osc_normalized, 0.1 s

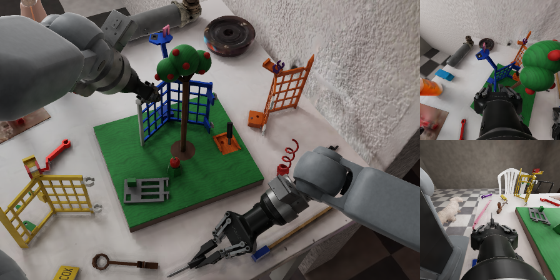R 322 35 16, -8 86 -50, 100 9 0, 14. L 640 15 159, 29 -49 -82, -85 -52 1, 24. Camera 66 184 845, 51 -28 -81, -38 -92 8

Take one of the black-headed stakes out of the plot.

[0.002, 0.001, -0.009, 0.000, 0.000, 0.000, 1.00, 0.000, 0.000, 0.000, 0.000, 0.000, 0.000, 0.51]
